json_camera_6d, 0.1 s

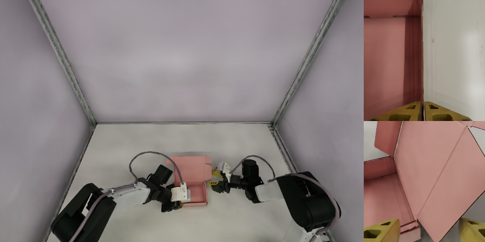R 136 265 849, -89 0 45, 35 -65 67, 46. L -4 362 799, 63 55 55, 2 70 -72, 1. Camera 861, 1 -70 -71
{"right": {"position": [0.136, 0.265, 0.849], "rotation": [-0.292, -0.758, -0.584, 0.345, -0.652, 0.675], "gripper": 0.046}, "left": {"position": [-0.004, 0.362, 0.799], "rotation": [0.779, -0.462, -0.424, 0.024, 0.698, -0.716], "gripper": 0.001}}

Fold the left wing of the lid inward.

{"right": {"position": [0.136, 0.265, 0.849], "rotation": [-0.291, -0.758, -0.583, 0.344, -0.652, 0.676], "gripper": 0.046}, "left": {"position": [-0.007, 0.358, 0.792], "rotation": [0.777, -0.451, -0.439, 0.007, 0.703, -0.711], "gripper": 0.000}}
